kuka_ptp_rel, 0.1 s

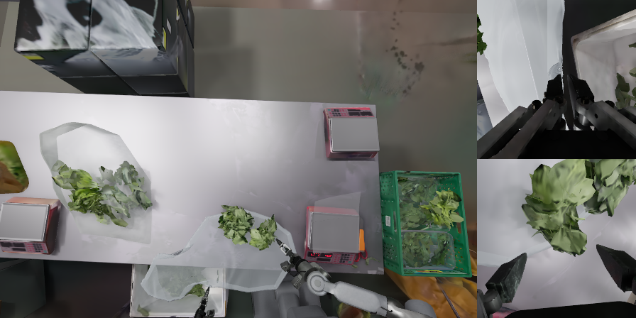R joints -108 -73 90 108 50 -29 -30, 460 113 173, 40 35 -85, 64 56 53, 87. L joints 81 38 49 -102 22 -18 -69, 203 551 21, 66 -31 -68, -62 28 -73, 10. Camera 780 316 1458, 13 -1 -99, -9 -100 0

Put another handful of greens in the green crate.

R: PTP_REL {A1 -1.04, A2 -0.51, A3 -0.66, A4 -0.71, A5 -0.55, A6 0.41, A7 0.86}
R: GRIP(88.2)
L: GRIP(0.0)
